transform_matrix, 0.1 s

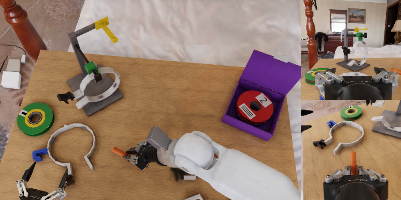R 430 84 163, 11 66 -74, 95 -28 -11, 17. L 347 288 217, 99 -6 -10, -6 -100 4, 101. Camera 154 -41 1076, 47 8 -88, 16 -99 0
right matrix: 0.286 0.952 0.107 0.430 0.696 -0.283 0.660 0.084 0.659 -0.114 -0.744 0.163; gripper: 0.017
left matrix: 0.105 -0.058 0.993 0.347 0.029 -0.998 -0.062 0.288 0.994 0.035 -0.103 0.217; gripper: 0.101

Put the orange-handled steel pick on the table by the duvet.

right matrix: 0.128 0.990 0.065 0.436 0.834 -0.143 0.533 0.103 0.536 -0.014 -0.844 0.144; gripper: 0.000
